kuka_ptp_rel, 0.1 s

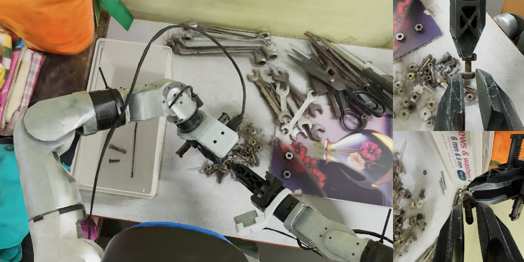R joints -27 -86 77 -42 -42 10 -22, 197 -64 125, 53 79 -30, 17 25 95, 11. L joints -94 45 -99 1 -56 1 -56, 213 -36 123, -40 -60 -69, -84 54 2, 10. Camera 98 -2 722, 26 4 -96, 14 -99 0

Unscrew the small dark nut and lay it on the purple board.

R: PTP_REL {A1 0.67, A2 -1.93, A3 0.18, A4 -0.30, A5 -0.10, A6 -0.72, A7 -1.65}
R: GRIP(0.0)
L: GRIP(0.0)
